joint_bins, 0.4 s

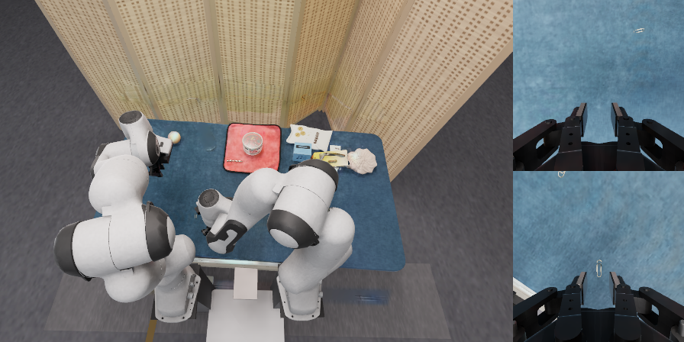R joints 32 4 27 -158 -6 161 -15, 193 90 62, 0 0 -100, 57 -82 0, 27. L joints 22 -22 -11 -151 -6 129 64, 393 325 232, 0 -1 -100, -100 6 0, 28. Camera -196 -44 1231, 51 -2 -86, -1 -100 2

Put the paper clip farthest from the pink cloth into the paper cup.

134 147 114 131 98 141 152 81 128 128 128 128 128 128 128 85
